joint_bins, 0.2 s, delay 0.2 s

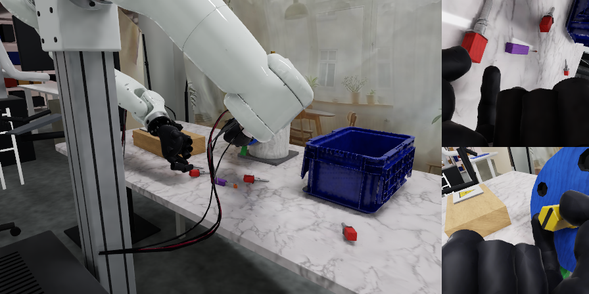R joints -64 -52 39 -88 143 26 -33, 493 -33 146, 89 44 11, 28 -72 63, 16, tips -10 -143 194, -1 -160 185, -30 -138 94, -13 -136 83, 2 -128 80. L joints 39 -41 10 -100 127 -4 34, 298 27 42, 50 -15 -85, -29 -96 0, 22, tips -31 152 184, -20 171 180, -29 139 86, -18 136 76, 1 130 70. Camera -291 -662 371, 70 65 -29, 68 -73 0

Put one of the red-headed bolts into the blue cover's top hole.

128 128 128 128 128 128 128 0 128 128 128 128 128 128 128 128 128 128 128 128 128 128 128 129 125 128 132 128 129 128 68 128 128 128 128 128 128 128 128 128 128 128 128 128 128 128
